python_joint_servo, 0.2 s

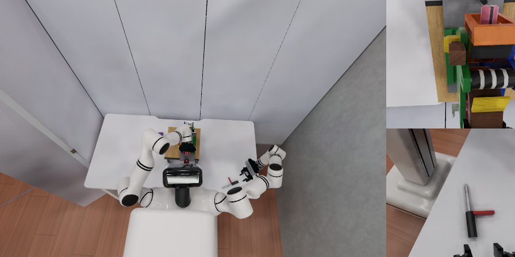R joints 38 69 31 33 -54 79 -140, 241 -366 69, -23 39 -89, 91 41 -5, 36. L joints -138 -86 33 -78 50 -28 105, 461 13 273, 53 -1 -85, 2 100 0, 40. Camera -178 -48 1465, 48 2 -88, 6 -100 0
right.servo_j([0.658, 1.209, 0.534, 0.572, -0.941, 1.382, -2.442])
right.gripper.move(0.036)
left.servo_j([-2.414, -1.494, 0.569, -1.368, 0.869, -0.493, 1.837])
left.gripper.move(0.040)

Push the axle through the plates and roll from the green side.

right.servo_j([0.647, 1.217, 0.530, 0.597, -0.947, 1.354, -2.428])
left.gripper.move(0.000)
